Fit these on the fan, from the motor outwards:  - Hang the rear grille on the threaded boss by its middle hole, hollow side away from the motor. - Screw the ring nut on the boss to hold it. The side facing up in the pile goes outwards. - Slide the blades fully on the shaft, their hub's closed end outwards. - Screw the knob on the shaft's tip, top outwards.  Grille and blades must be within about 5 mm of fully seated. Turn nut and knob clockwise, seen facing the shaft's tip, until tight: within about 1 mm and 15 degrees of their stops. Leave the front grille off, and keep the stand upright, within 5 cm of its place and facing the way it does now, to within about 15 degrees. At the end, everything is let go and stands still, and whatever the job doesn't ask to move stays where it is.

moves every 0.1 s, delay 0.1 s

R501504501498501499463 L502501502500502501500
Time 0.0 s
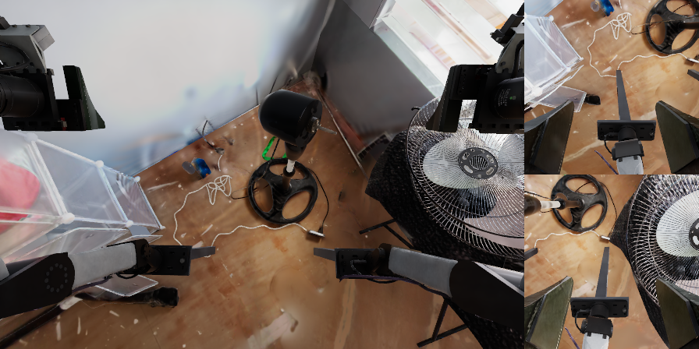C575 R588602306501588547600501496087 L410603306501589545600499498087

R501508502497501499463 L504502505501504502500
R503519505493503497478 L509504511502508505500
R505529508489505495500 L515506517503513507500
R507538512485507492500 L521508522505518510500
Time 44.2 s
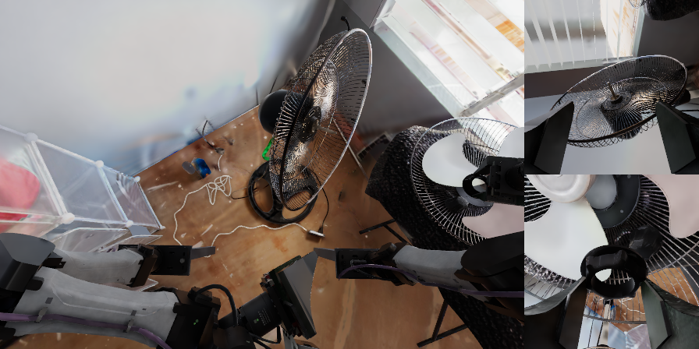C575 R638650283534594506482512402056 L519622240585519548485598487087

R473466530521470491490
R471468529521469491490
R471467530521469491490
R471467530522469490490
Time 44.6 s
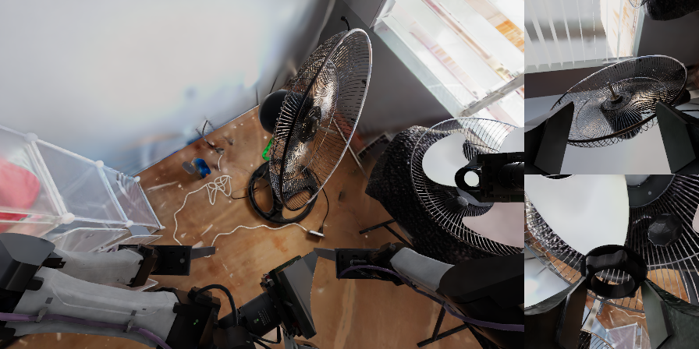C575 R632647286534591522503523403056 L519622240585519548485598487087

R470467531522468490490
R469467530522468490490
R469465530523468490490
R468466529523468490490
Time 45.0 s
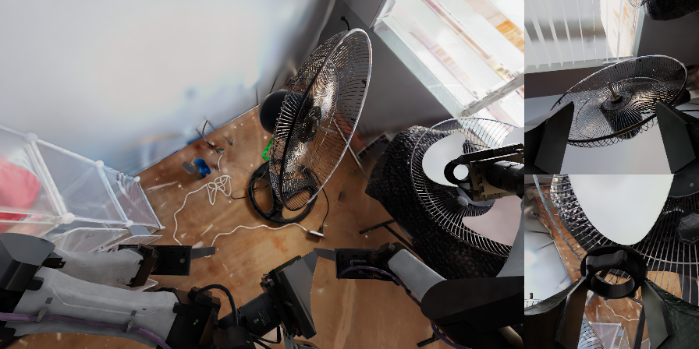C575 R623644292530585543530535411056 L519622240585519548485598487087

R466466528523468489490
R465465528523467489490
R464465527524467489490
R464464526524467489490
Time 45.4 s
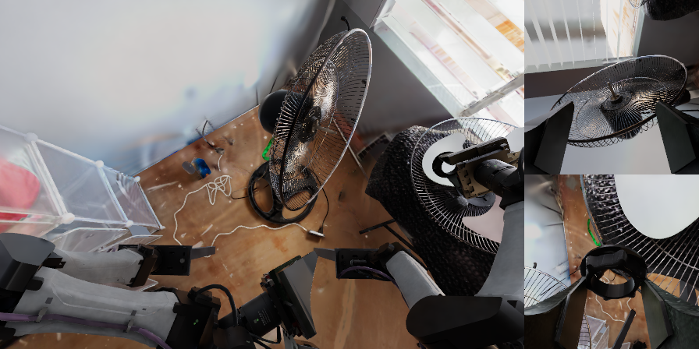C575 R615642296521578560551543426056 L519622240585519548485598487087

R462465524524467489490
R462464523524467489490
R461464522525467489490
R460464521525467489490
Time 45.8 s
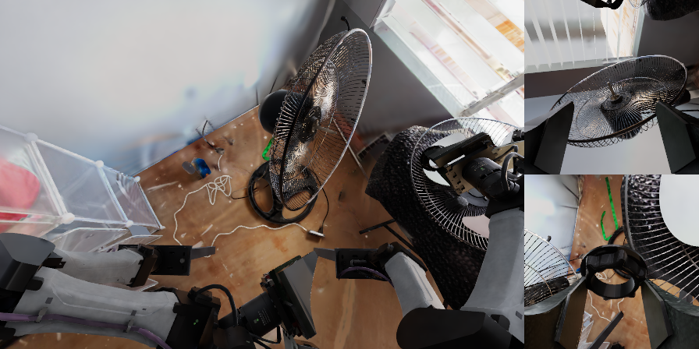C575 R606640300508569572569549446056 L519622240585519548485598487087

R459464519525467489490
R458463517525466489490
R458463516525466489490
R458463514525466489490
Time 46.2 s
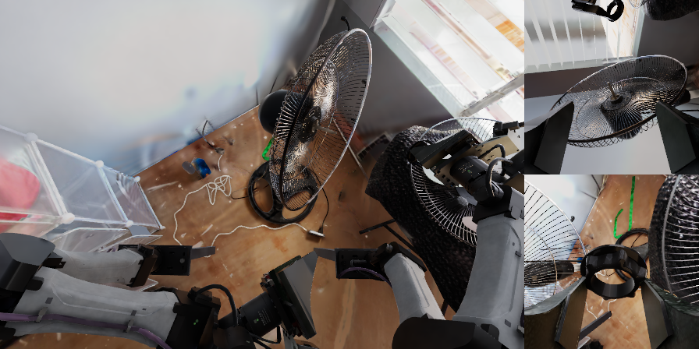C575 R596638304492559580582550471056 L519622240585519548485598487087

R457464512526466489490
R456464510526467489490
R456465509526466489490
R456464508526466490490
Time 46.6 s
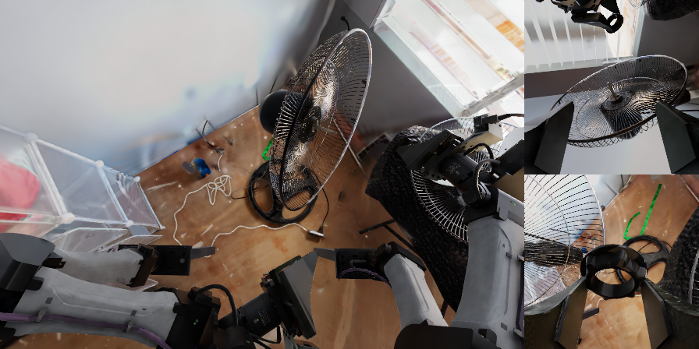C575 R586636306474550582588547499056 L519622240585519548485598487087

R457465506526467490490
R456467504526467491490
R456468503526467491490
R456468502526467492490
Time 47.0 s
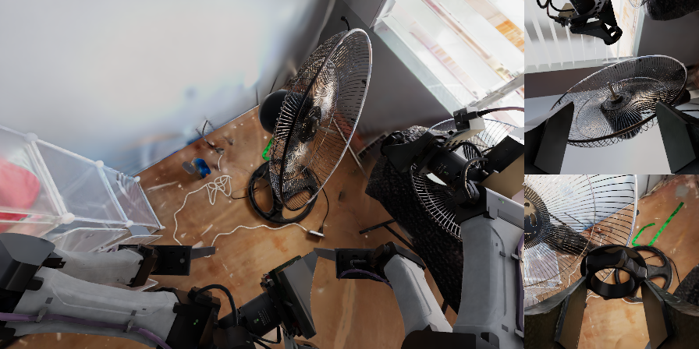C575 R577634307458543580588541524056 L519622240585519548485598487087

R457469502526467492490
R457471501525467493490
R457473500525467494490
R458473499525468494490
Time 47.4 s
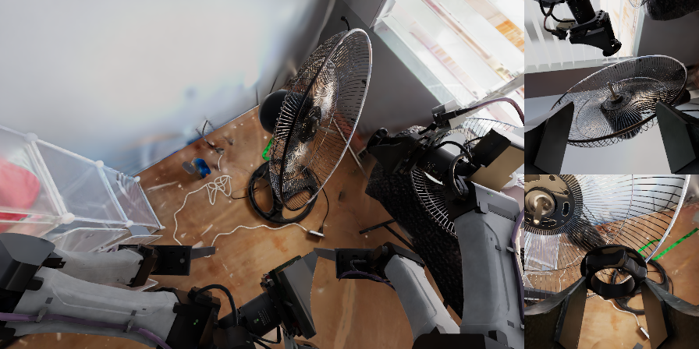C575 R565632308439535571579530553056 L519622240585519548485598487087

R462472499524471495490
R467471498523474496490
R475471498520480497490
R478469499519482498490
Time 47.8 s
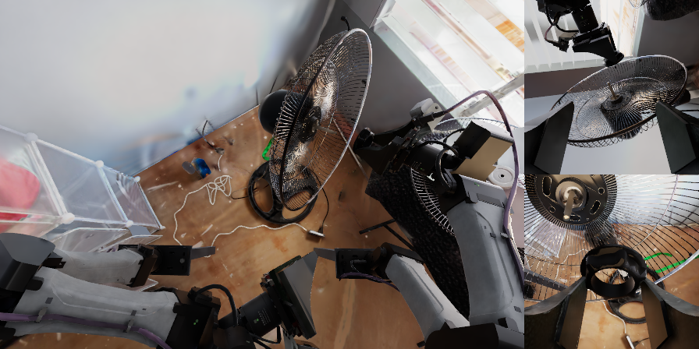C575 R557632308427531561568522570056 L519622240585519548485598487087

R479468499519484499490
R478468499518483499490
R478467499518484499490
R480468499517485499490
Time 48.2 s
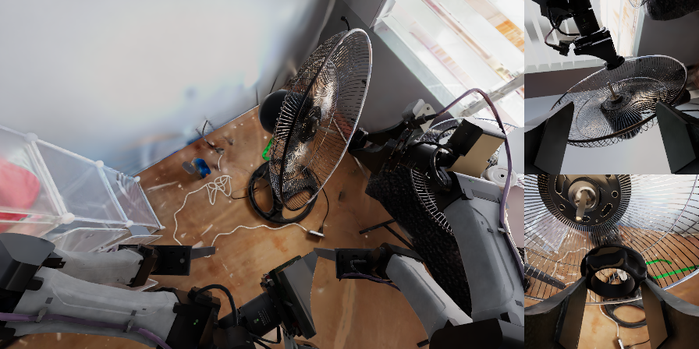C575 R554633308423530557563518576056 L519622240585519548485598487087

R481467500518485500490
R481466500518485500490
R483466500517486500490
R485465500516488501490
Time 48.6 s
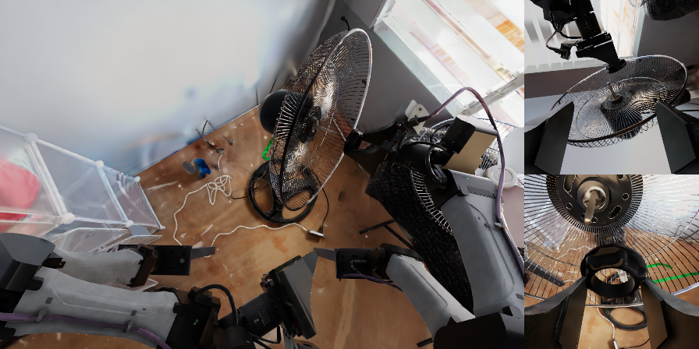C575 R551633308420529553558514580056 L519622240585519548485598487087

R487465499515490501490
R488466499514490501490
R488467498513491501490
R488467498513491502490
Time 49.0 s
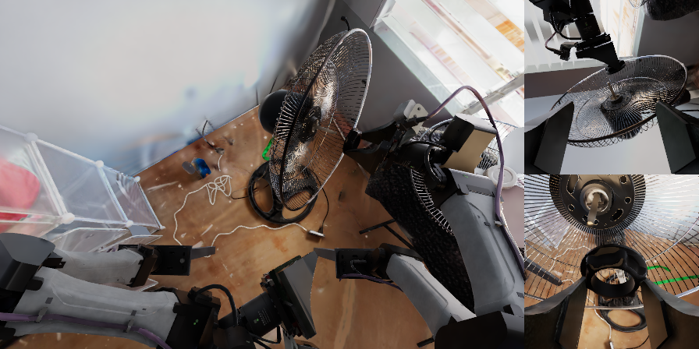C575 R551631309420528553557511581056 L519622240585519548485598487087

R489472497511492502490
R492479496509494502490
R495486497506496501490
R498492498503498500490
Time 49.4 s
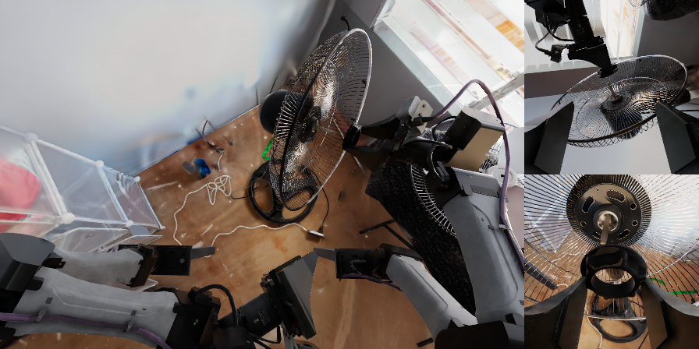C575 R548625308416522550552505586056 L519622240585519548485598487087

R499498499
hold
R500503499
R501503499
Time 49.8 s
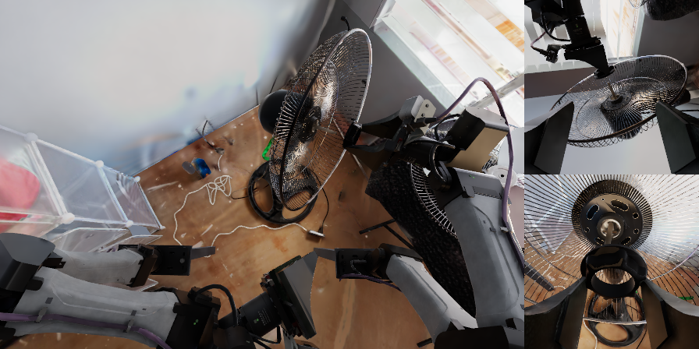C575 R548623308415521549550503586056 L519622240585519548485598487087

R501503499
R501503499
R501503499
R501503499
R501503499
R501502500
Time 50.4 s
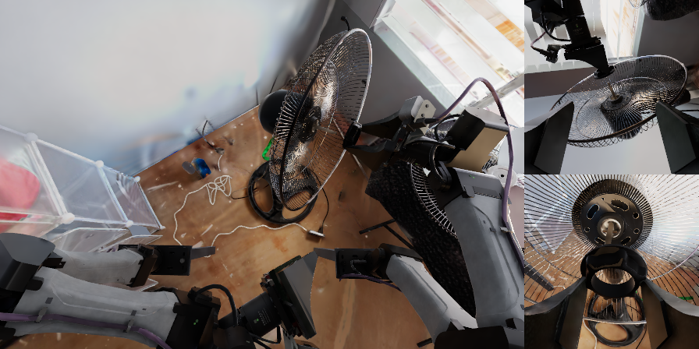C575 R548624308415521549550503586056 L519622240585519548485598487087

R501502500
hold
hold
hold
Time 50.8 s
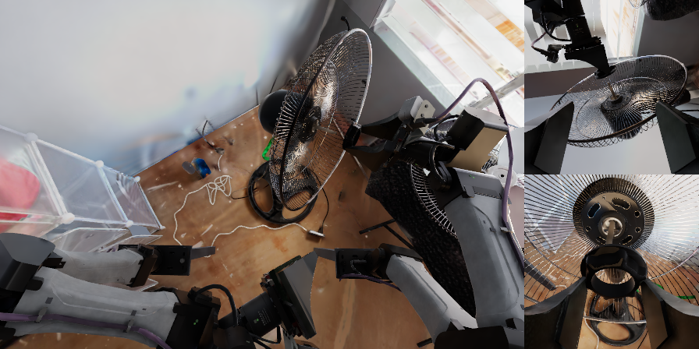C575 R548624307415522549550504586056 L519622240585519548485598487087

R500501501501500499490
R499501502503499498490
R497502502508497495490
R494502503512496493490
R491503503516494490490
R490503504520493488490
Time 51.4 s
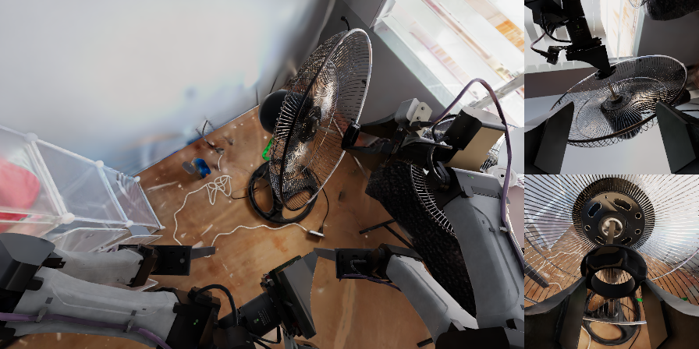C575 R546624307415522547547495588056 L519622240585519548485598487087

R490503506523492486490
R490504507524492486490
R490505507525491486490
R491505507526491485490
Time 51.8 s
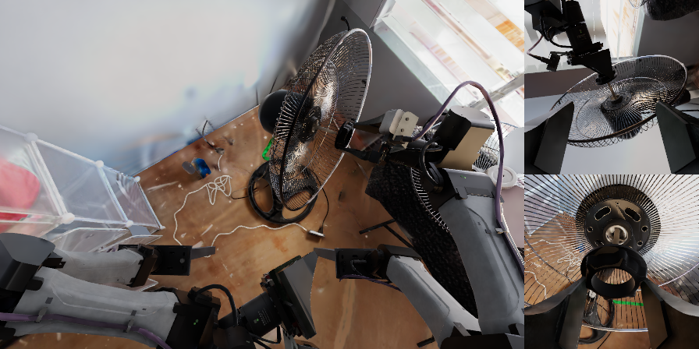C575 R542624307414524544537472588056 L519622240585519548485598487087

R491507508526491485490
R491508508525492485490
R491509509525491485490
R492510510524491485490
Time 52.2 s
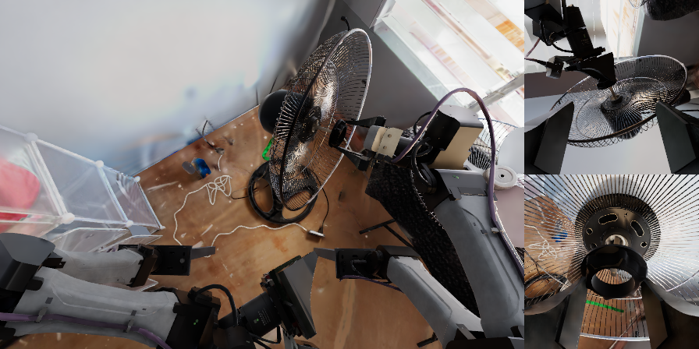C575 R539625308413526542525450583056 L519622240585519548485598487087

R493510510524491485490
R492512511523491485490
R492511510523491485490
R491511510523491484490
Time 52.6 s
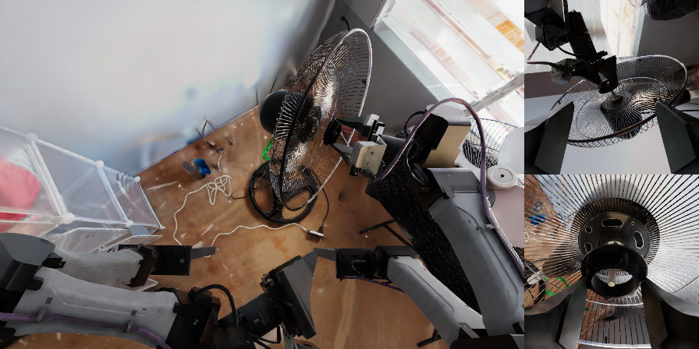C575 R536627309413530539506428569056 L519622240585519548485598487087

R492510511523491484490
R492510511522490484490
R495509509516493489490
R494507508515494490490
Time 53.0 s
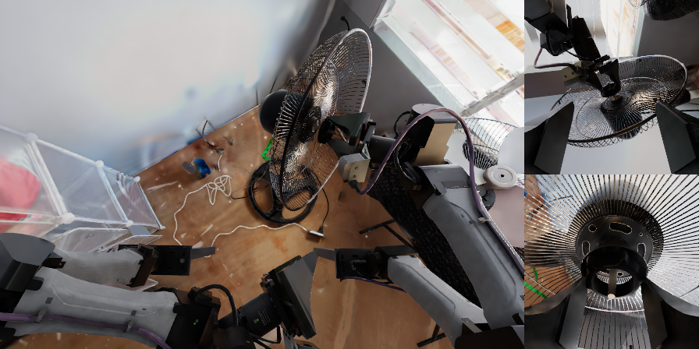C575 R534630310414535538489416552056 L519622240585519548485598487087

R494505508515494490490
R493505507514494490490
R494506508514494490490
R493505509515493490490
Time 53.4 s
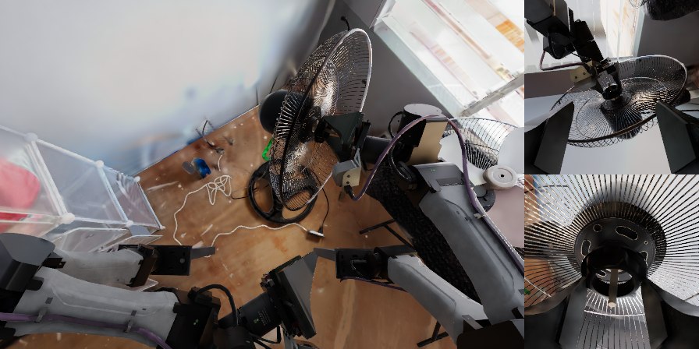C575 R532631311415537538478411540056 L519622240585519548485598487087

R494505508512494491490
R495504508510495493490
R497501506507497496490
R498502505504498498490
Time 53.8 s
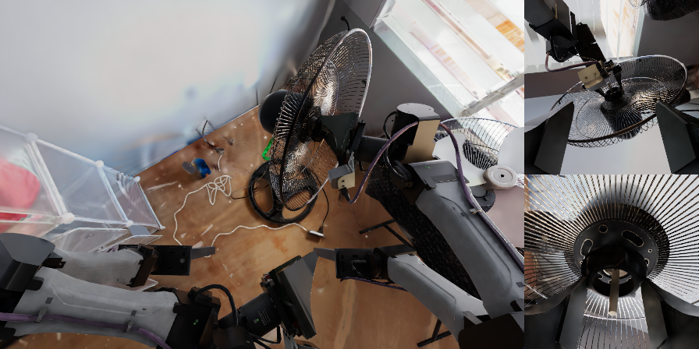C575 R531632312416540538470409529056 L519622240585519548485598487087

R498502504
R498502504
R498502504
R498502504
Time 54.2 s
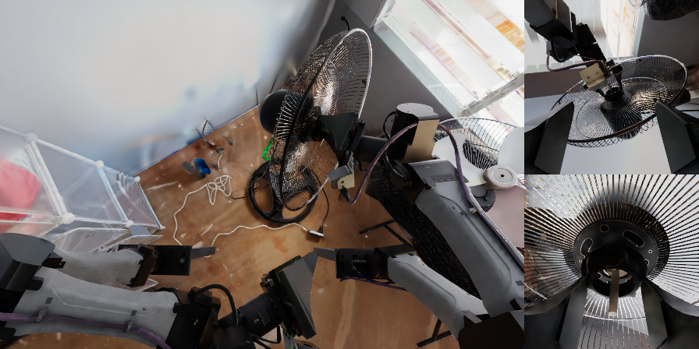C575 R531633312416540537469409528056 L519622240585519548485598487087

R498499503
R499497503
R499497502
R499498502
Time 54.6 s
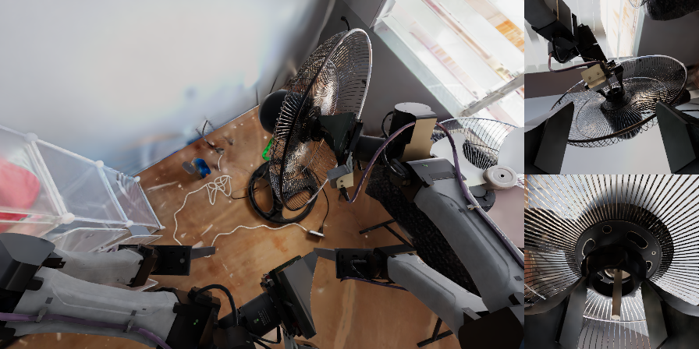C575 R531633313416540537469409528056 L519622240585519548485598487087

R499498501
hold
hold
hold
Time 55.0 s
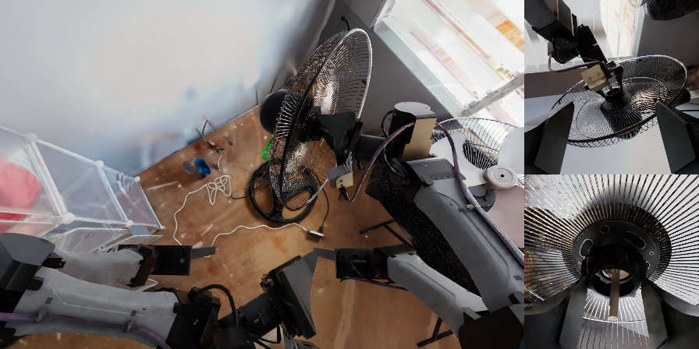C575 R530633313416540537469409527056 L519622240585519548485598487087

hold
R500499500
R499498500
R498499501
R497500502
R497501503
R496502503
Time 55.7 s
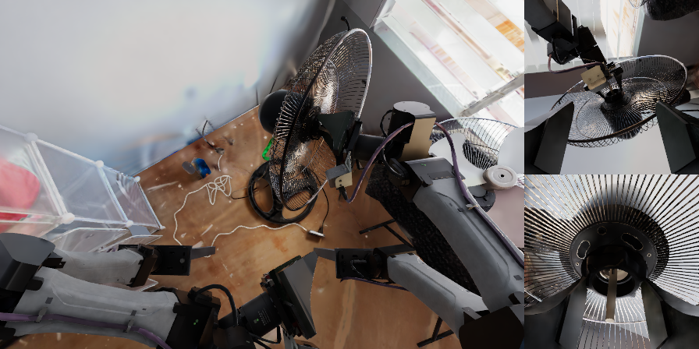C575 R530632313416540537468409526056 L519622240585519548485598487087

R496502503
R496502503
R497502503
R497502503
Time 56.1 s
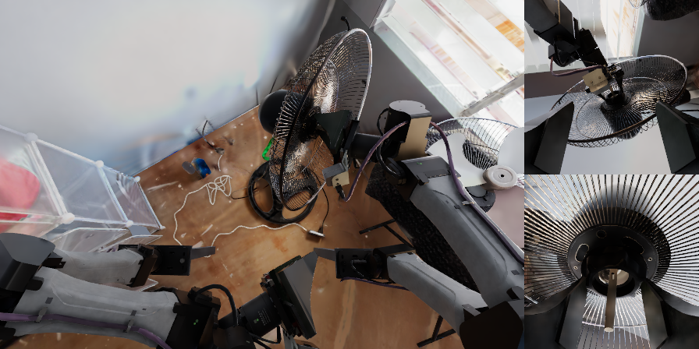C575 R528633314416540537468409525056 L519622240585519548485598487087

R498501502492504505490
R498501502486507509490
R498502502481509512490
R499502502479510514490
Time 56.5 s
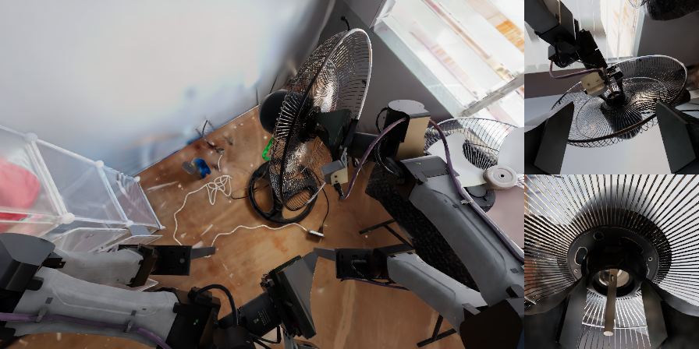C575 R528633315416539537475410536056 L519622240585519548485598487087

R500501501478510516490
R500501501477511517490
R500501501477511517490
R500502501478511517490
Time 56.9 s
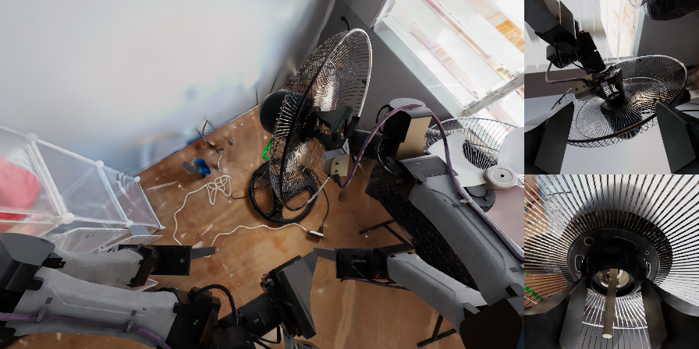C575 R527632315415536538492418557056 L519622240585519548485598487087

R500502501478510517490
R500502501478510518490
R500502501478511518490
R499502501478510518490
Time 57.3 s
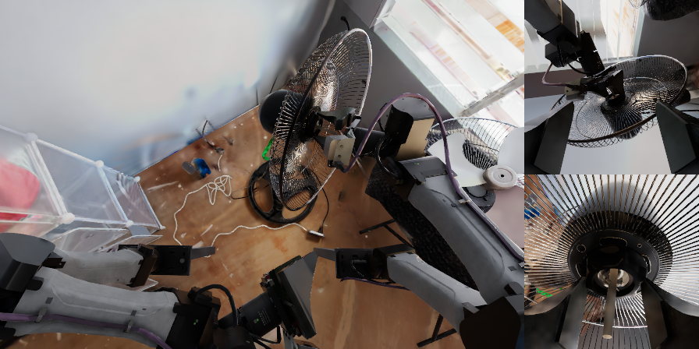C575 R527631316414531540510433573056 L519622240585519548485598487087

R499502501478510518490
R500502501478511517490
R500502501479511517490
R500503501478511517490
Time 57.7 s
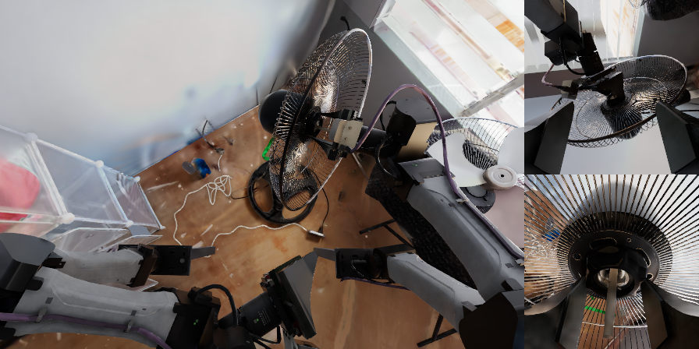C575 R528631316414527543528453584056 L519622240585519548485598487087

R500503501478511517490
R500503501478511517490
R500503501478511517490
R500503501478511517490
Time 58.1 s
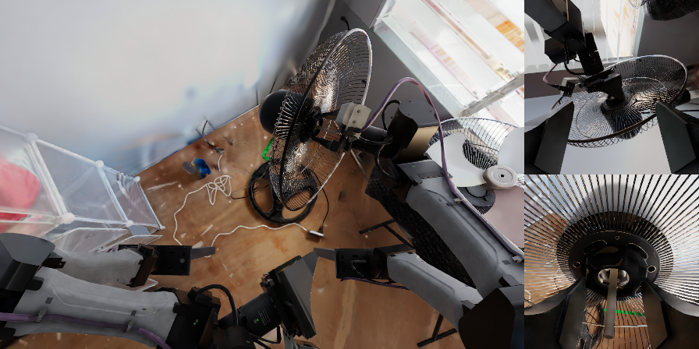C575 R528630317415523547542477588056 L519622240585519548485598487087

R500503501477512517490
R500503500477512517490
R500504500477512517490
R500504500477512517490
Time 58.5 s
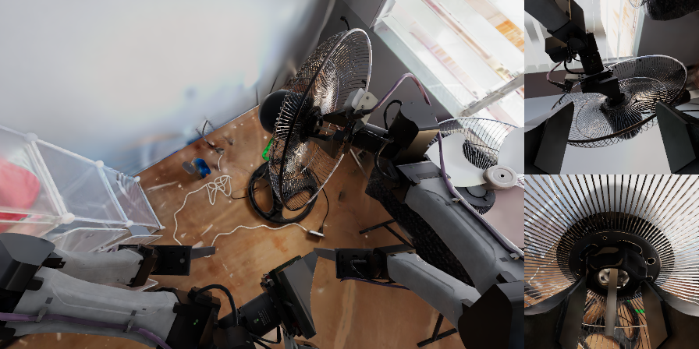C575 R529630318416521551552503585056 L519622240585519548485598487087

R500504500477512517490
R500504500476512518490
R499504500475512518490
R499504499474512519490
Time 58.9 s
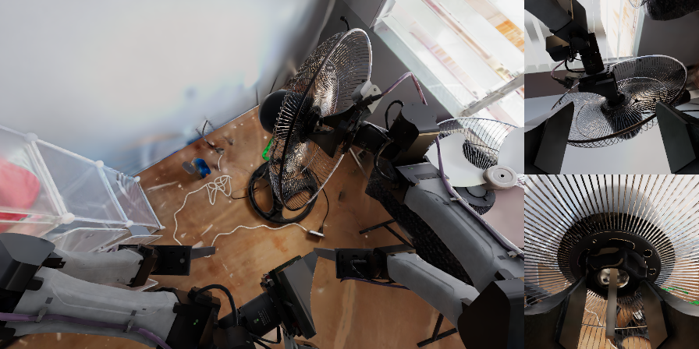C575 R529630319418520554558527577056 L519622240585519548485598487087

R499504499480510514490
R499504499484508512490
R499504499485507510490
R499504499486506509490
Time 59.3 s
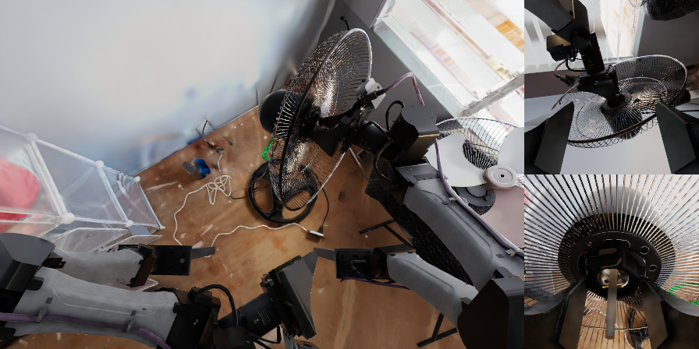C575 R529630319419519556559533574056 L519622240585519548485598487087

R499504498487506509490
R499504498487506509490
R499504498487506509490
R499504498487506509490
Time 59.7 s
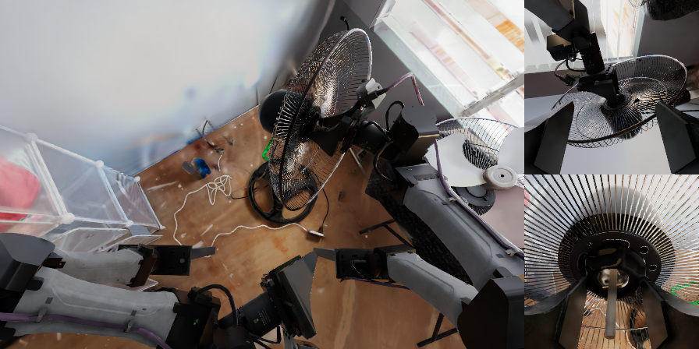C575 R529630319419519556559534573056 L519622240585519548485598487087

R499504498487505508490
R499504498487505508490
R499504498487505508490
R499504498487505508490
R499504498487505508490
R500504498487505508532
R500504498487505508532
R500504498489505507527
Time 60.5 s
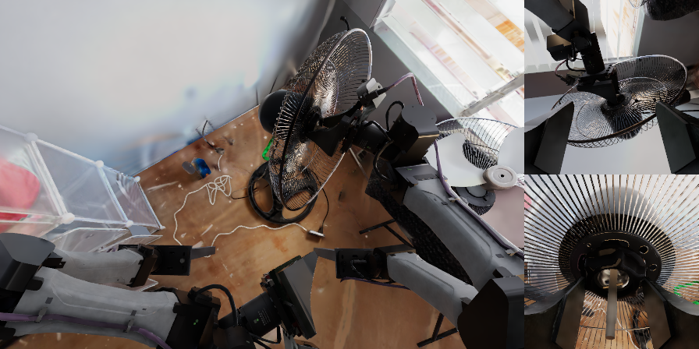C575 R529630319420519557559541570085 L519622240585519548485598487087

R501504499494503504500
R505502496498501501500
R509501493
R520497487
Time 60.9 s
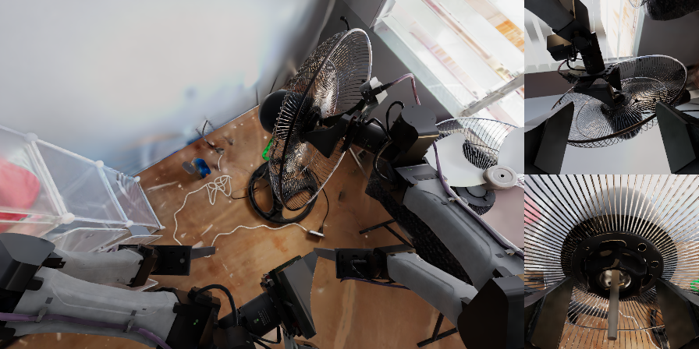C575 R529630319421519558559548565087 L519622240585519548485598487087

R529491481
R537487477499501498500
R537489475497500498500
R535496484492503498500
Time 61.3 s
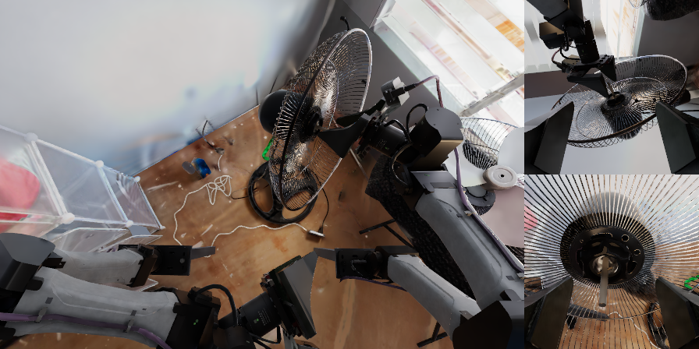C575 R541626317425518564563548561087 L519622240585519548485598487087

R533499495490506498500
R532498508488510498500
R534499515487513498500
R525504512489510498500
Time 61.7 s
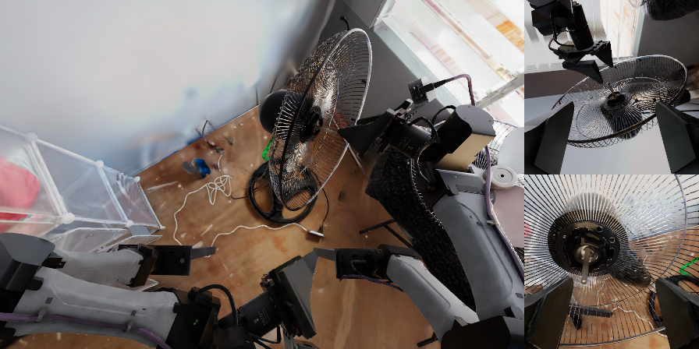C575 R552624320433525570569554548087 L519622240585519548485598487087

R529509512487512499500
R533509513486515499500
R529505512489512499500
R532504512489514499500
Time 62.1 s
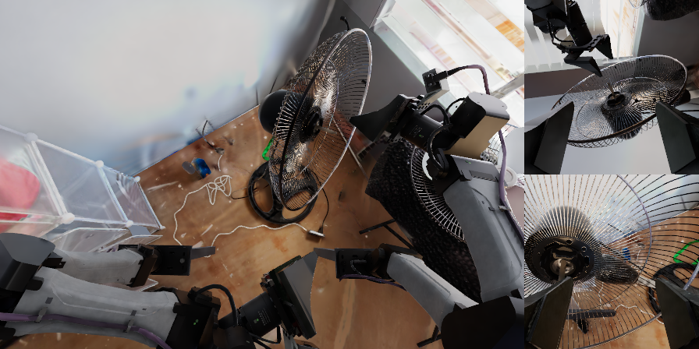C575 R561627326443533575575558531087 L519622240585519548485598487087

R535506511487515499500
R530505508489513499500
R533506508487514499500
R537508507486515499500
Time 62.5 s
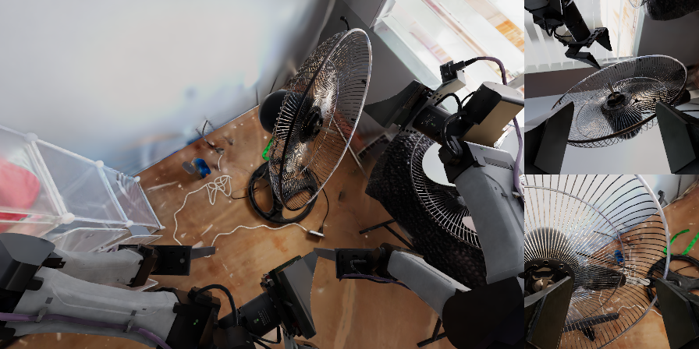C575 R569628330453540579578561516087 L519622240585519548485598487087

R532506505488512499500
R535509503487514499500
R537510501485515500500
R532507500488512500500
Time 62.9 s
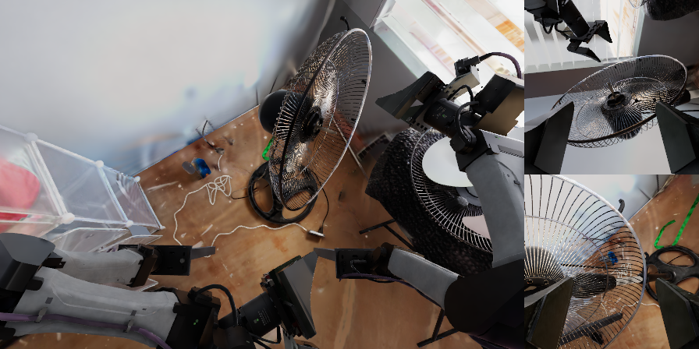C575 R580630333466549580579562495087 L519622240585519548485598487087

R536509499487514499500
R538510496485515500500
R531508496487512500500
R535509494486514500500
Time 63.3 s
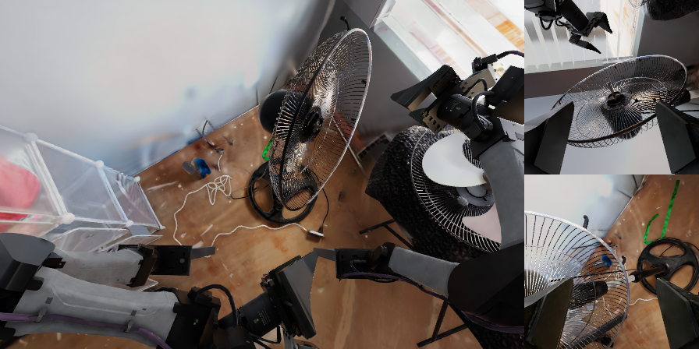C575 R592632336478558579576560477087 L519622240585519548485598487087

R537512490485515500500
R532509491487512500500
R535511489486513500500
R537512486484514501500
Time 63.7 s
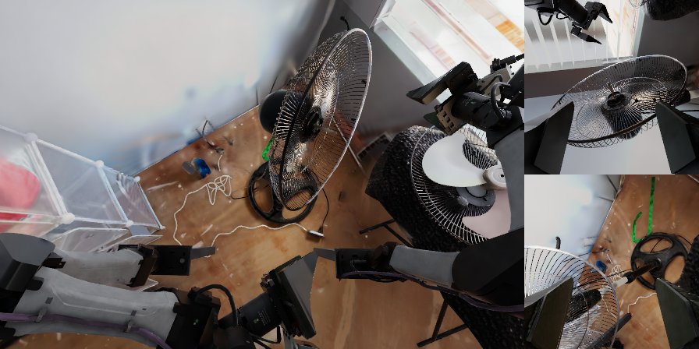C575 R602635335489566575572557460087 L519622240585519548485598487087

R531509487487512500500
R534511484485513501500
R535512480484514501500
R531510483486512501500
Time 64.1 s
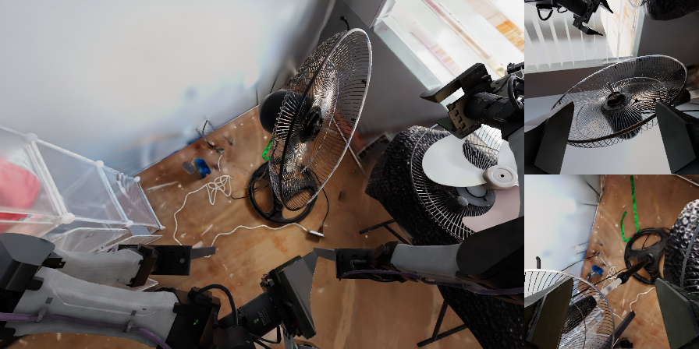C575 R613637334499573568564553444087 L519622240585519548485598487087

R533512478485513501500
R533513475483514502500
R528510478485511502500
R531511474484513502500
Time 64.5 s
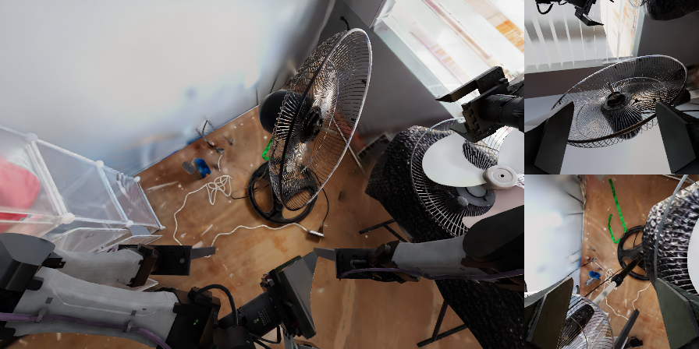C575 R624640331509580560554546430087 L519622240585519548485598487087

R531513470482514502500
R526511472484511502500
R528512468483512502500
R529513464482513503500
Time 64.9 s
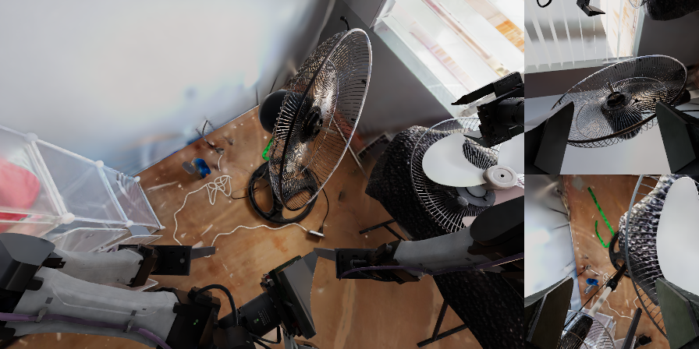C575 R634643327516586549544538419087 L519622240585519548485598487087

R524510467484511503500
R526511464483513503500
R525512460481513504500
R521510464483511504500
